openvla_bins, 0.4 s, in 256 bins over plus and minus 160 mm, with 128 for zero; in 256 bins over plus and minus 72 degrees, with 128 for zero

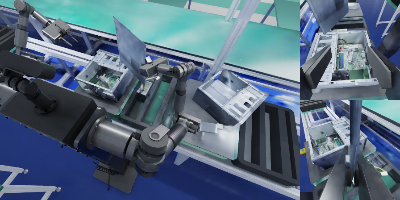R -42 -220 876, -56 -31 77, 78 -51 36, 2. L -534 -398 977, 76 58 28, -44 78 -45, 45. Camera 1130, 0 -53 -85

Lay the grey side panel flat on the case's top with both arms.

78 108 139 130 117 109 0 129 125 123 125 127 123 143
